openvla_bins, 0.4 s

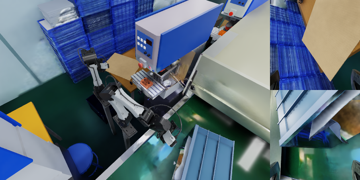R 244 273 844, 80 44 40, -56 80 24, 87. L -312 -259 1400, 39 -33 86, 14 94 30, 88. Camera 1164, 0 -60 -80

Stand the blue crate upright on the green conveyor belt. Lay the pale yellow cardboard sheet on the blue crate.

133 159 125 169 196 135 219 93 138 180 160 131 149 216
